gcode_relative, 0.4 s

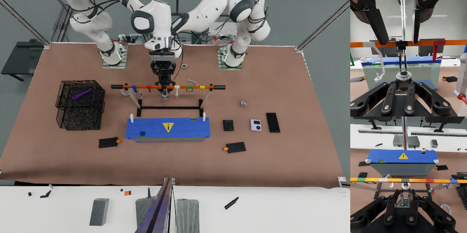R 409 -39 341, 53 0 -85, 1 -100 1, 44. L 454 -38 226, 99 1 -16, 1 -100 -4, 29. Camera 868 27 1050, -31 0 -95, -1 100 0

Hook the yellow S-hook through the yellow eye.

T1 G91 G1 X0.0 Y0.0 Z0.0 A0.0 B0.0 C0.0 S44.4
T2 G91 G1 X-2.5 Y1.4 Z0.2 A0.0 B0.0 C0.0 S52.3
